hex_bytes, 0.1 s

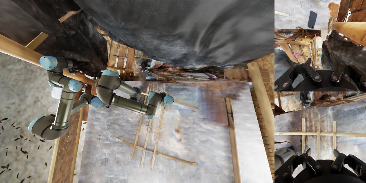R 225 915 24, 0 100 0, 97 0 -25, 88. L -540 683 387, 3 88 48, -100 0 5, 88. Camera 1103, -3 99 15, 100 3 0

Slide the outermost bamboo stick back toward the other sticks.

80180B7DC800800800014800800800800800800000
